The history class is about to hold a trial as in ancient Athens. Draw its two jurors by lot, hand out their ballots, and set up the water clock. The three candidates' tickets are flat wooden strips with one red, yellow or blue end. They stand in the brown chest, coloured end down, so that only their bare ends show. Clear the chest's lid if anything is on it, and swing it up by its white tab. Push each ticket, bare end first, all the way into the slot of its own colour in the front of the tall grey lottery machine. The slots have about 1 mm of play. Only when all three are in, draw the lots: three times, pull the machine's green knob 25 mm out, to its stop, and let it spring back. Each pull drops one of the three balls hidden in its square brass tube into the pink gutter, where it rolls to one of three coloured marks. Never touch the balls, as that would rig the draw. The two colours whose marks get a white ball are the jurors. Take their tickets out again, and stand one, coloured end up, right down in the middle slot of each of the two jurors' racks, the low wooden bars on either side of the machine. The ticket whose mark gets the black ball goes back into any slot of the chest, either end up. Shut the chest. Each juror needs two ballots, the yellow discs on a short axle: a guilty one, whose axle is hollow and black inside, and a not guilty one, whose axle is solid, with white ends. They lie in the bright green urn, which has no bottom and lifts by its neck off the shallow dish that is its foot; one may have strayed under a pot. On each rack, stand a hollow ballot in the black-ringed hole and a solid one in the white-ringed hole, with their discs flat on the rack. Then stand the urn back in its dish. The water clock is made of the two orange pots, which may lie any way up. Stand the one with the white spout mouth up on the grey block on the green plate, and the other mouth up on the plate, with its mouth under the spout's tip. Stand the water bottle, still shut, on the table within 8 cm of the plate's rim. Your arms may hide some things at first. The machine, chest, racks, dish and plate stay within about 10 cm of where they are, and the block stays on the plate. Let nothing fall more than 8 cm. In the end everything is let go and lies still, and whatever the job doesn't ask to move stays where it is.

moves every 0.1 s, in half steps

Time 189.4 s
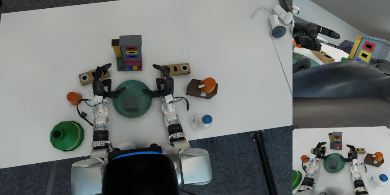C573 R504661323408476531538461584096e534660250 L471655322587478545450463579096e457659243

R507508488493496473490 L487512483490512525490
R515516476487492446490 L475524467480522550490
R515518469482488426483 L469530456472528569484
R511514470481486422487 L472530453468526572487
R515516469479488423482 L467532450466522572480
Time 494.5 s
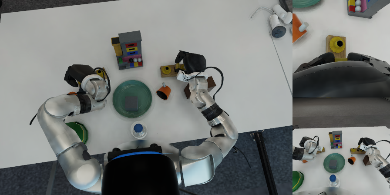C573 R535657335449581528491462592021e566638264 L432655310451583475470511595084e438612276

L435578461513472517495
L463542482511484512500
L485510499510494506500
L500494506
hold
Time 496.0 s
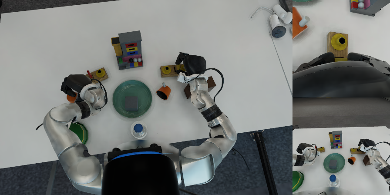C573 R536660335449582528489461592021e566639263 L426663306448582475461504592081e436623273

R510502500
R512504499
R506504499
R499504496
R495504495
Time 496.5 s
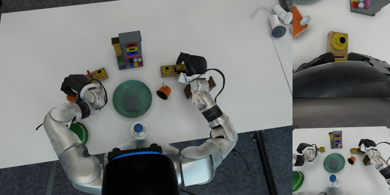C573 R536660335449581529489461591021e566639263 L426663306448582475461504592081e436623273

R488506495
R484506494
R484506494
R494504491
R499506488
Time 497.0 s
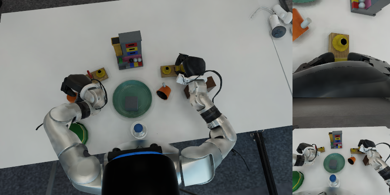C573 R535661334450582529490461592021e566640263 L426663306448582475461504592081e436623273

R500504490
R503502495494500501490
R503504497490500500490
R503506503481500499490
R502506510473502498490
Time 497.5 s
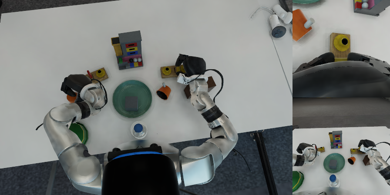C573 R536661333450583524489467594021e566639263 L426663306448582475461504592081e436623273

R500508510473502498490
R500512510473502498490
R499512511471502499490
R499510511473502498490
R499510511473502498490
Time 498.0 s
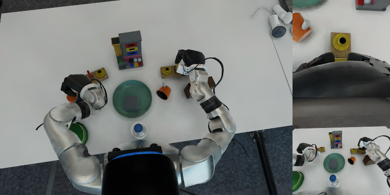C573 R535661336452587508489485598021e564635270 L426663306448582475461504592081e436623273

R499512511470502497490
R499510511473502498490
R500516506481502499490
R499518504487500499490
R499514504492500500490
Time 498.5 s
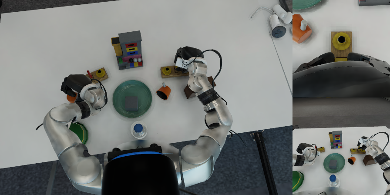C573 R535663338453588496490499599021e560633275 L426663306448582475461504592081e436623273

R497514505
R497516503
R497514503
R497510503
R498508500
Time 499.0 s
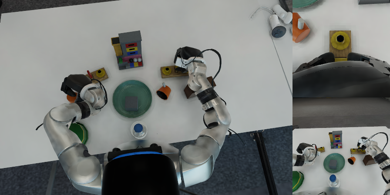C573 R535665339453588495489500599021e559633276 L426663306448582475461504592081e436623273

R498508499
R498508499
R498508499
R498508499
R500500500500500500490
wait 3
R500500500500500500522
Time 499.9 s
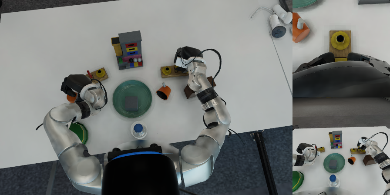C573 R535665339453588495489499599021e559633276 L426663306448582475461504592081e436623273

R500500500500500500522
R500500500500500500519
R500498500500500500512
R500498500500500500509
R500498502500500500507
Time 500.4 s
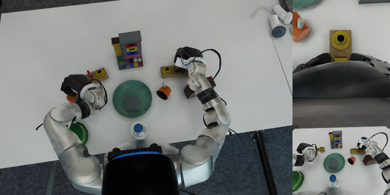C573 R535665339453588495489500599031e559633276 L426663306448582475461504592081e436623273

R498498500500500500506
R498498500500500500506
R498498500500500500506
R500484502500500500506
R504468501500498500505
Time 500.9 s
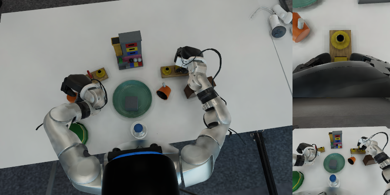C573 R536664339453588495490500599032e559633276 L426663306448582475461504592081e436623273

R508460500500500500505
R510458500500500502505
R504472501500500502505 L495518503502498501500e496532484
R502486501500500502505 L489536507e499554478
R484486475512484483513 L486540510507498502500
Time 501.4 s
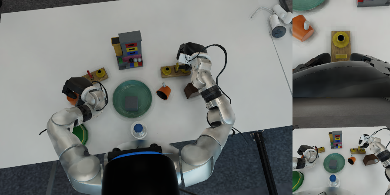C573 R537658339454589495488500599033e562629276 L425668305448581474460504592081e436629270

R469478450523466461513 L485530514509498502500
R456486432532454445518 L483530504506498500500
R450498430536450444516 L482528500
R452512430536450444520 L481528499
R454516429537450443517 L483528496e504536474
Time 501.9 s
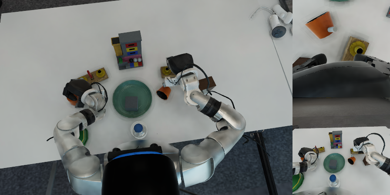C573 R530657326488599504457491590047e567628271 L422674306448582477460501592081e437636267

R454522429535450442521 L489518497e503528479
R455528427535450442518 L495500505
R457540428536452444521 L501490512
R456552429536450446518 L501496506
R470538454522468466514 L503498503
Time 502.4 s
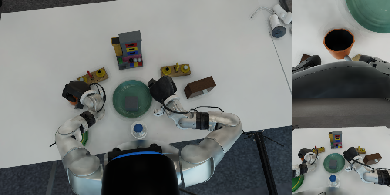C573 R519665310525591534422498562066e566632270 L420677305448582476459501591081e437639264

R488518478512484483510 L503498503
R500506494502498493508
R499504496501498498507
R499504496500500498506
R499504496500500500506
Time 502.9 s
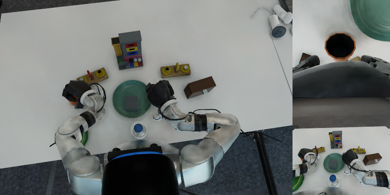C573 R518666308528588538419500559070e565633270 L420677305448582476460501592081e437640264

R500504498500500500506
R500504498500500500506
R500502500500500500505
R500500498500500500505
R500500500500500500505
R500500500500500500505
R500500500498500500505
R500500500498500500505
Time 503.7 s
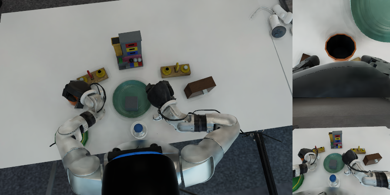C573 R518666308528588538419500559070e565634270 L420677305448582476460501592081e437640264

R500500498498500500505
R500498500500500500505
R498498500500500500505 L500500500500500500460
R500498500500500500505 L500500500500500500460
R500498500500500500505 L500500500500500500465
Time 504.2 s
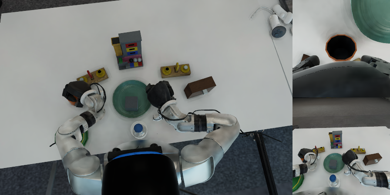C573 R518667308528588537419501559070e565634270 L420677305448582477460501592054e437640264

R498498500502500501505 L500500500500500500479
R499498502502500501505 L500500500500500500484
R500498502502500500505 L500500500500500500484
R500500502500500500505 L500500500500500500484
R500500502500500500505 L500484500
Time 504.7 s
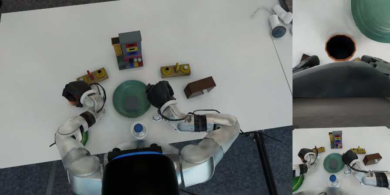C573 R518666308528588538419500559070e565634270 L420676305448582476460501592053e437639264

R500500502500500500505 L500470500
R502502500500500500505 L500460500
R502500500500500500505 L501460498
R500500500500500500505 L501476496e488494493
R500502500500500500505 L501492496e495506489
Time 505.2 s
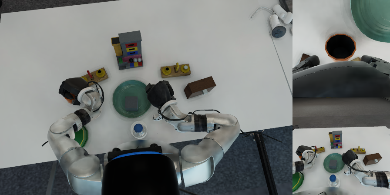C573 R518666308528588538419500559070e565634269 L421669306447582477461501592053e434634265

R500502500500500500505
R500500500500500500505
R500500498500500500505
R500500498498500500505
R500500498500500500505
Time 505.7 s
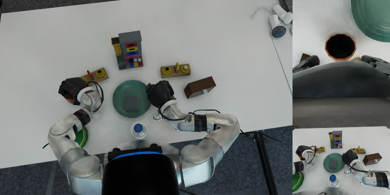C573 R518666308528588538419500559070e565634269 L420669306447582477460500592053e433635264

R500500498500500500505
R500500498500500500505
R498500500500500500505
R498500500500500500505
R500500500500500500505
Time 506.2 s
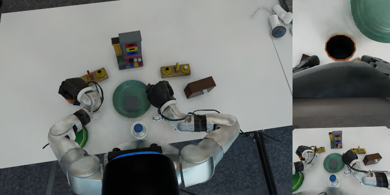C573 R518666308528588538419500559070e565634269 L420669306448582477460501592052e433635264

R502500500500500500505
R500500502500500500505
R500500500500500500505 L510474498474490488490
R500500500500500500505 L519448493450480473490
R500500500500500500505 L526448489436480456490
R500500500500500500505 L529464483435486444490
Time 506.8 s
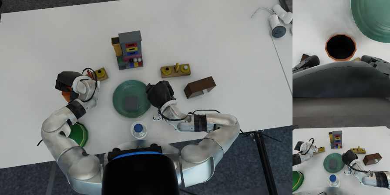C573 R518666308528588538419500559070e565634269 L423661305464579451454531583052e431627267

R500500500500500500505 L531478482440496434490
R500500500500500500505 L532480486449502428490
R500500500500500500505 L530486488462508421490
R500500500500500500505 L531488492475512416490
R500500500500500500505 L532490494491518414490
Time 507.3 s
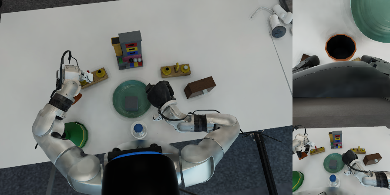C573 R518666308528588538419500559070e565634269 L428658301503568426486573567052e429621266

R500500500500500500505 L533494494501522413490
R500500500500500500505 L532496494516524416490
R500500500500500500505 L534494498527524417490
R500500500500500500505 L534496498540522420490
R500500500500500500505 L535496502549522422490
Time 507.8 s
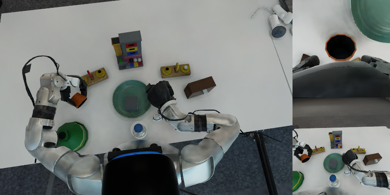C573 R518666308528588538419500559070e565634269 L433661298532566432537558573052e424624257

R500500500500500500505 L532506502558520428490
R500500500500500500505 L530512505566518434490
R500500500500500500505 L524524506563514445490
R500500500500500500505 L523530509557510455490
R500500500500500500505 L513530509536504472490
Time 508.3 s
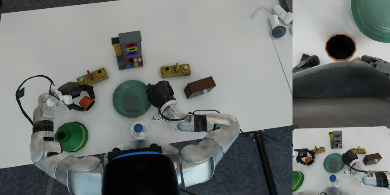C573 R518666308528588538419500559070e565634269 L438668297553571453559510580052e423632250

R500500500500500500505 L501528506519500487490
R500500500500500500505 L499514504507500496490
R500500500500500500505 L500502506505500497490
R500500500500500500505 L501498504
R500500500500500500505 L502498501
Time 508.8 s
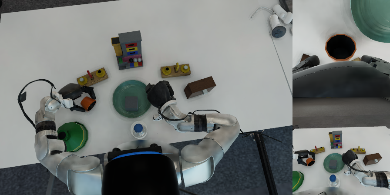C573 R518666308528588538419500559070e565634269 L438672298555572458559502580052e425635251

R500500500500500500505 L504496501501498498530
R500500500500500500505 L504496501501498498530
R500500500500500500505 L502496501501498498521
R500500500500500500505 L501494504501500498515
R500500500500500500505 L499496502501500498510
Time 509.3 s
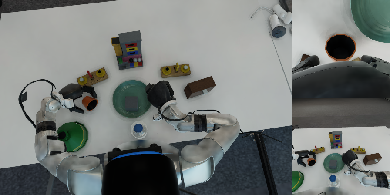C573 R518666308528588538419500559071e565634269 L439672298556572458559501581068e425635251

R500500500500500500505 L499496502501500498508
R500500500500500500505 L500498502502500500507
R500500500500500500505 L502498501502500500506
R500500500500500500505 L502498501500500500506
R500500500500500500505 L500500500500500500505
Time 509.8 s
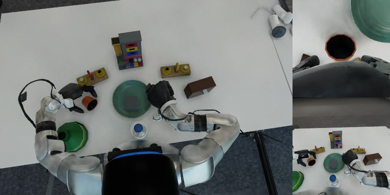C573 R518666308528588538419500559071e565634269 L439672298556572459559500580071e425635251

R500500500500500500505 L498500500500500500505
R500500500500500500505 L498500500500500500505
R500500500500500500505 L500500500500500500505
R500500500500500500505 L502500500500500500505
R500500500500500500505 L502498501500500500505
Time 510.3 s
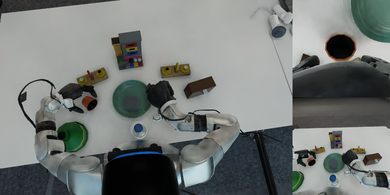C573 R518666308528588538419500559071e565634269 L439672298556572458559500581071e425635251

R500500500500500500505 L500500500500500500505
R500500500500500500505 L498502499500500500505
R500500500500500500505 L498502499500500500505
R500500500500500500505 L500500500500500500505
R500500500500500500505 L502500500500500500505
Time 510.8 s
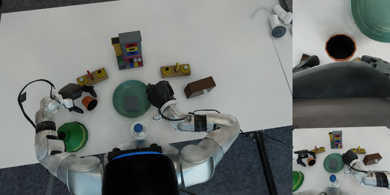C573 R518666308528588538419500559071e565634269 L439672298556572459559500581071e425635251

R500500500500500500505 L502500501500500500505
R500500500500500500505 L500500500500500500505
R500500500500500500505 L498502500500500500505
R500500500500500500505 L500500500500500500505
R500500500500500500505 L500500500500500500505
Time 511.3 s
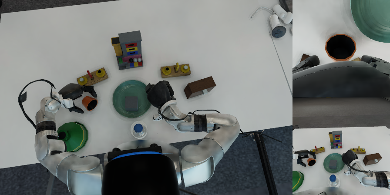C573 R518666308528588538419500559071e565634269 L439672298556571459559500581071e425635251

R500500500500500500505 L500498500500500500505
R500500500500500500505 L498500500500500500505
R500500500500500500505 L498500500500500500505
R500500500500500500505 L498500500500500500505
R500500500500500500505 L502500500500500500505
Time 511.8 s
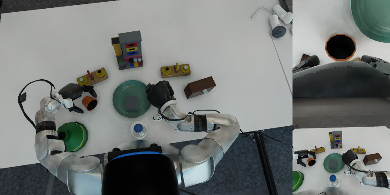C573 R518666308528588538419500559071e565634269 L438672298556571459559500581071e425634250

R500500500500500500505 L502500500500500500505
R500500500500500500505 L502500501516500525505
R500500500500500500505 L500502500532498548505
R500500500500500500505 L502500501543500566505
R500500500500500500505 L509496510549500566505
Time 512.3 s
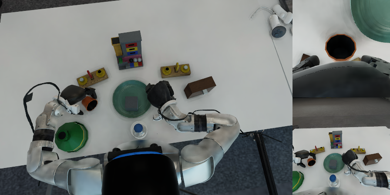C573 R518666308528588538419500559071e565634269 L438673296539587469558503581071e421632242

R500500500500500500505 L505492513554500567505
R500500500500500500505 L501490514554500569505
R500500500500500500505 L498492515555498571500
R500500500500500500505 L495494514555498571500
R500500500500500500505 L498498509554498569500
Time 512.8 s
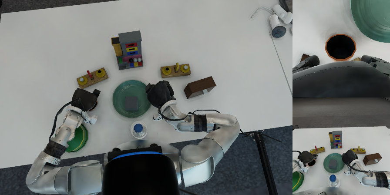C573 R518666308528588538419500559071e565634269 L439674298486599506557503582071e422635232

R500500500500500500505 L500498506555498571500
R500500500500500500505 L501498506555500571500
R500500500500500500505 L500500502553500571500
R500500500500500500505 L500500498533500550500
R500500500500500500505 L501496498517502527500
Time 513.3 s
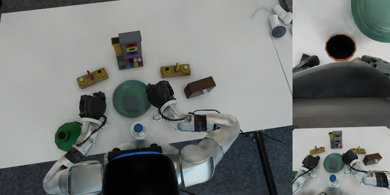C573 R518666308528588538419500559071e565634269 L439675299447577535555500584071e429644229

R500500500500500500505 L503496495504504509500
R500500500500500500505 L505500497
R500500500500500500505 L505500497
R500500500500500500505 L507500496
R500500500500500500505 L505500497
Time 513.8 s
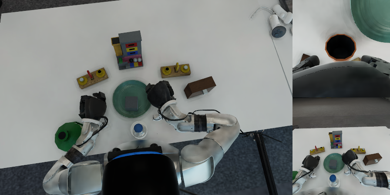C573 R518666308528588538419500559071e565634269 L438675299444575536556501583071e429644229

R500500500500500500505 L503500497
R500500500500500500505
R500500500500500500505
R500500500500500500505
R500500500500500500505
R500500500500500500505 L500502500
R500500500500500500505 L500506500
R500500500500500500505 L500506500
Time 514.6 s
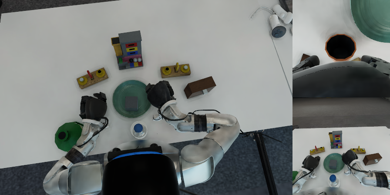C573 R518666308528588538419500559071e565634269 L439675299445575537556500583071e429644229

R500500500500500500505 L498504500
R500500500500500500505 L498502500500498500460
R500500500500500500505 L498502500500498500460
R500500500500500500505 L498502500500498500471
R500500500500500500505 L498502500500500500484
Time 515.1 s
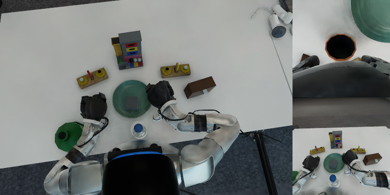C573 R518666308528588538419500559071e565634269 L439675299445575537556500583053e429645229

R500500500500500500505 L498502500500500500484
R500500500500500500505 L500502500498500500484
R500500500500500500505 L500486498
R500500500500500500505 L500470498
R500500500500500500505 L502458501e474470513
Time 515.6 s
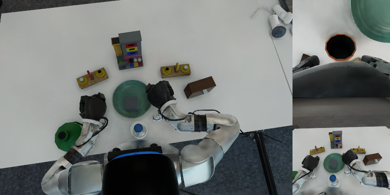C573 R518666308528588538419500559071e565634269 L438673298444574536556502583053e428643229

R500500500500500500505 L503454503e475468514
R500500500500500500505 L504470501
R500500500500500500505 L506488499
R500500500500500500505 L502494501
R500500500500500500505 L500496502
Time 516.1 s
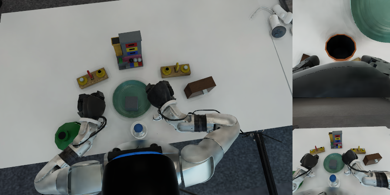C573 R518666308528588538419500559071e565634269 L439668299444575536556501583053e425639232

R500500500500500500505 L500496502
R500500500500500500505 L500496502
R500500500500500500505 L500496502
R500500500500500500505 L500496502
R500500500500500500505
R500500500500500500505
R500500500500500500505
R500500500500500500505
R500500500500500500505 L521484536484506483490
R500500500500500500505 L544470571465514467490
R500500500500500500505 L568474576447522453490
R500500500500500500505 L577492555436522448490
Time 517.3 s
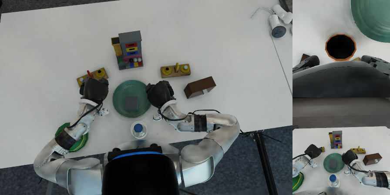C573 R518666308528588538419500559071e565634269 L447662311463589526563504577053e425636245

R500500500500500500505 L579504538433522447490
R500500500500500500505 L582504531435522446490
R500500500500500500505 L580504523437522446490
R500500500500500500505 L581504519437522446490
R500500500500500500505 L581506511439522445490
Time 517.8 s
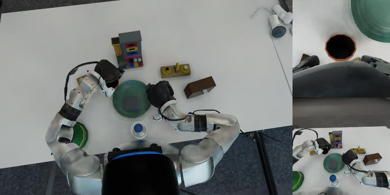C573 R518666308528588538419500559071e565634269 L466662318502599484578508562053e432633264

R500500500500500500505 L583510504439522445490
R500500500500500500505 L572514490447518453490
R500500500500500500505 L559514481457514461490
R500500500500500500505 L546516476470512470490
R500500500500500500505 L540516480478510477490
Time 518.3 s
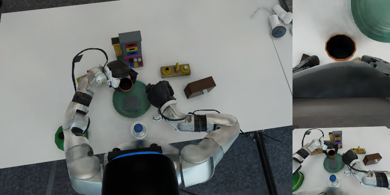C573 R518666308528588538419500559071e565634269 L480666315526583450586503551053e443634273

R500500500500500500505 L528520487488508484490
R500500500500500500505 L519526493493506489490
R500500500500500500505 L510528500498502492490
R500500500500500500505 L507530502
R500500500500500500505 L503516503
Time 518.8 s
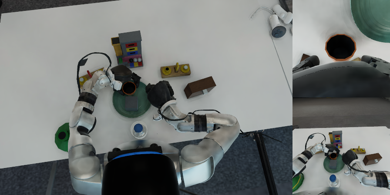C573 R518666308528588538419500559071e565634269 L483673314531578446587500549053e447635274

R500500500500500500505 L505504503
R500500500500500500505
R500500500500500500505
R500500500500500500505 L500502502499502502520
R500500500500500500505 L500502502499502502520
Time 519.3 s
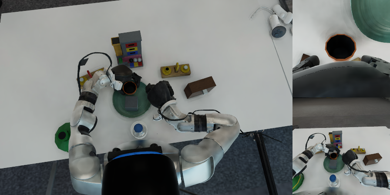C573 R518666308528588538419500559071e565634269 L483673314530578446587500549055e448635274

R500500500500500500505 L500502500499500502514
R500500500500500500505 L504496501502502500510
R500500500500500500505 L506494500501502498508
R500500500500500500505 L502498500500500498507
R500500500500500500505 L502496501501500498506
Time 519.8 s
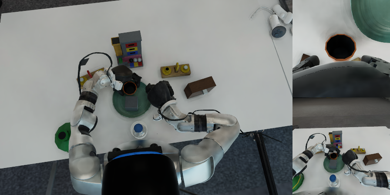C573 R518666308528588538419500559071e565634269 L483673314529579446588501548062e448635275

R500500500500500500505 L502496501501500498506
R500500500500500500505 L500498502500500500505
R500500500500500500505 L500498500500500500505
R500500500500500500505 L500500500500500500505
R500500500500500500505 L500500500500500500505
R500500500500500500505 L500502500500500500505
R500500500500500500505 L500502500500500500505
